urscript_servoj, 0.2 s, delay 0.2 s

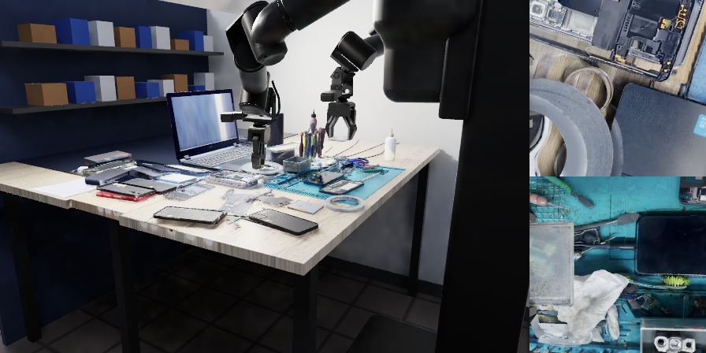R joints -62 -65 99 -138 -16 73 38, 269 -247 121, -1 0 -100, 100 -1 -1, 63. L joints -63 13 -99 -66 151 11 62, 451 1 53, 6 -4 -100, 30 -95 5, 41. Camera -266 1089 352, 52 -82 -26, -84 -54 0
servoj([-1.0903, -1.1377, 1.7347, -2.4145, -0.2718, 1.2741, 0.6628]) # right
rq_move(103) # right
servoj([-1.1000, 0.2266, -1.7256, -1.1487, 2.6395, 0.1885, 1.0856]) # left
rq_move(156) # left

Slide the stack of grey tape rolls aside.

rq_move(113) # right
servoj([-1.1025, 0.2034, -1.7323, -1.0972, 2.6350, 0.2266, 1.0579]) # left
rq_move(154) # left
